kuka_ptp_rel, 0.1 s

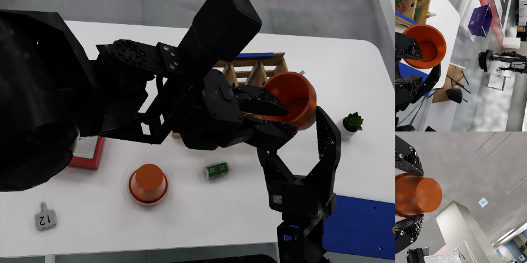R joints 6 -25 53 -122 -128 -27 51, 393 -45 314, 84 8 53, 36 65 -67, 67. L joints -99 72 -94 -133 91 26 -22, 350 -2 353, 7 -91 -41, -98 -15 15, 25. Camera 151 209 735, 43 -20 -88, -10 -98 17

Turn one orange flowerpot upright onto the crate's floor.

R: GRIP(50.3)
L: PTP_REL {A1 0.14, A2 -0.49, A3 -0.05, A4 -0.03, A5 0.08, A6 -0.16, A7 0.65}
L: GRIP(25.6)
